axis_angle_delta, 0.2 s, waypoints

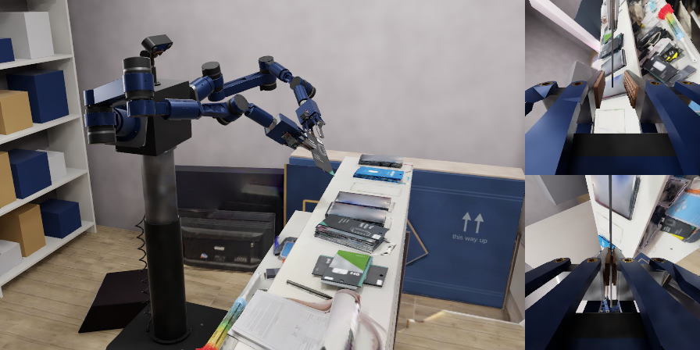R 599 -23 512, 56 62 -55, -70 0 -71, 2. L 598 108 510, 48 -73 -48, -71 0 -70, 26. Camera 1024 -1677 1022, -32 88 -34, 94 34 0

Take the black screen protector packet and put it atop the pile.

right position: 0.8 -1.6 -0.2; rotation: -0.61 -0.25 -0.75 1.5; gripper: 0.0
left position: -2.5 4.2 1.4; rotation: -0.28 -0.94 0.19 0.2; gripper: 2.6
